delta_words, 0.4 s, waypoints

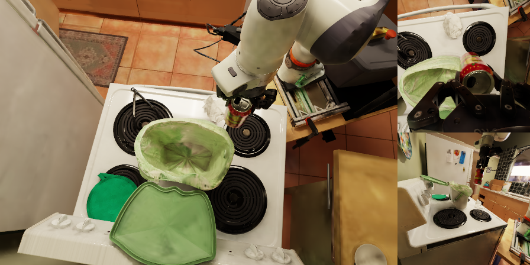R 111 615 270, -1 100 -3, 96 0 -27, 66. Camera 961, 0 95 30, 100 0 0

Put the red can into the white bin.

R left 137 down 13 near 58 tipaway 2 ccw 4 open 1
